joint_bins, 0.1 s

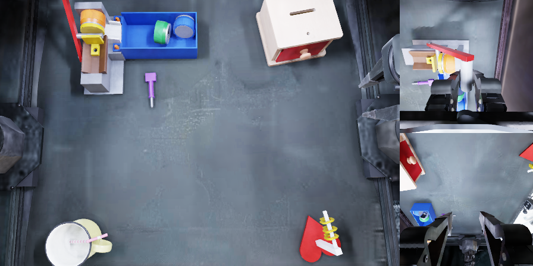R joints -11 -45 30 5 79 -10, 19 -256 289, 0 42 -91, -100 1 0, 39. L joints 53 7 4 0 79 53, 310 243 180, 0 1 -100, 100 0 0, 15. Camera -108 3 744, 18 0 -98, -2 -100 0

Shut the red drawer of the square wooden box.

128 128 128 128 128 128 162 127 127 129 128 129 127 1
